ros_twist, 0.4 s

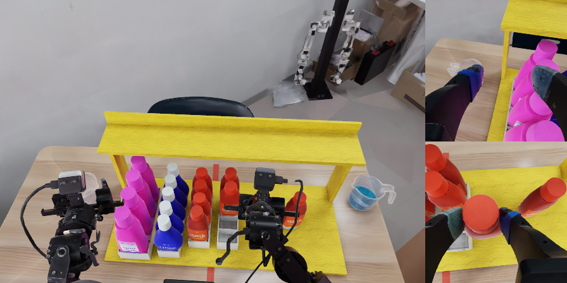R 345 -120 232, 75 -8 -66, -8 -100 3, 32. L 322 280 312, 93 18 -31, 19 -98 0, 49. Camera -79 -25 940, 65 4 -76, 5 -100 0

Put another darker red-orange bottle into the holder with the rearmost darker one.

right_twist: {linear: {x: 0.020, y: 0.083, z: -0.009}, angular: {x: 0.00, y: -0.01, z: -0.14}}
right_gripper: {position: 0.000}
left_twist: {linear: {x: 0.000, y: 0.000, z: 0.000}, angular: {x: 0.00, y: 0.00, z: 0.00}}
left_gripper: {position: 0.049}
